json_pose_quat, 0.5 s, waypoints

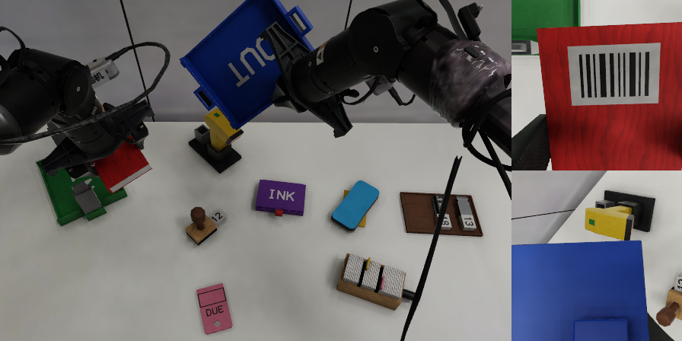R 429 -26 281, 48 40 -78, -50 -61 -62, 3. L 404 231 186, 31 1 -95, 53 -83 17, 72. Camera -2 20 688, 59 -1 -80, -2 -100 0
{"right": {"position": [0.429, -0.026, 0.281], "rotation": [0.288, -0.882, 0.338, -0.160], "gripper": 0.003}, "left": {"position": [0.404, 0.231, 0.186], "rotation": [0.044, 0.944, 0.290, 0.152], "gripper": 0.072}}

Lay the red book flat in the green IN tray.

{"right": {"rotation": [0.288, -0.882, 0.338, -0.159], "gripper": 0.000}, "left": {"position": [0.468, 0.353, 0.179], "rotation": [0.017, 0.939, 0.308, 0.153], "gripper": 0.031}}
